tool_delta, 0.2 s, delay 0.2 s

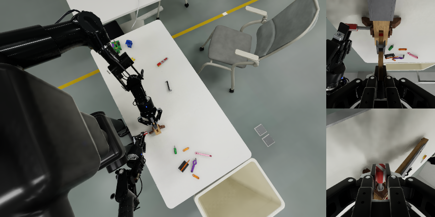R -122 798 29, 16 66 73, -33 -66 67, 17. L -43 690 71, 30 68 -67, 91 1 42, 10. Camera 846, 0 97 23, 100 0 0

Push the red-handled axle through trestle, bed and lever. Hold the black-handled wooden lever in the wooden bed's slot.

R490502505503500498486 L500500500500500500490
